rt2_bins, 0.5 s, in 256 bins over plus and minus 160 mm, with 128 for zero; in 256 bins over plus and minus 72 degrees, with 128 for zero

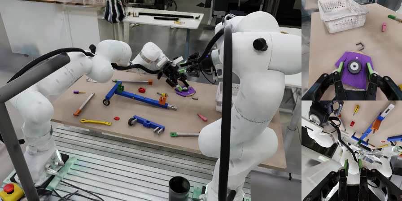R 448 -135 233, 12 89 -44, -86 -13 -50, 27. L 616 -128 26, -39 -77 -50, -90 44 1, 57. Camera -731 -326 829, 80 24 -55, 29 -96 0

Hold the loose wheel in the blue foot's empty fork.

0 128 128 128 128 128 128 170 127 125 126 128 128 128 93
